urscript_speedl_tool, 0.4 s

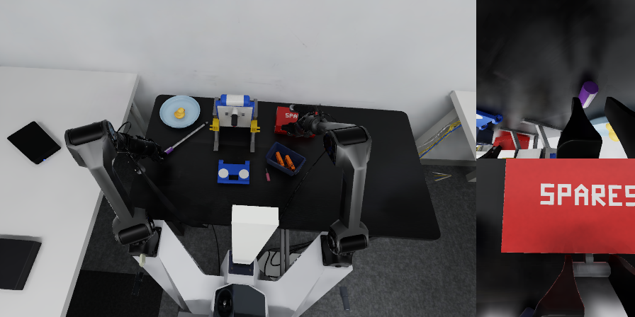R 265 929 620, 6 88 47, 99 -1 -13, 40. L -301 944 523, 37 86 35, -69 1 72, 33. Camera 988, 2 89 46, 100 -2 0

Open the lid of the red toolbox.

speedl(in_tool([0.058, 0.002, -0.051, -0.01, 0.08, 0.01]), a=5) # right
rq_move(160) # right
speedl(in_tool([0.000, 0.000, 0.000, 0.00, 0.00, 0.00]), a=5) # left
rq_move(167) # left
